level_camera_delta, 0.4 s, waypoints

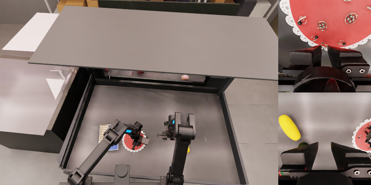R 239 1149 393, 0 100 -2, -100 0 0, 29. L 40 1314 409, 36 92 -16, 34 3 94, 15. Camera 1344, 2 82 57, 100 -2 0

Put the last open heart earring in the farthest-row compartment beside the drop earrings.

R500500500500500500501 L507490505500500496496
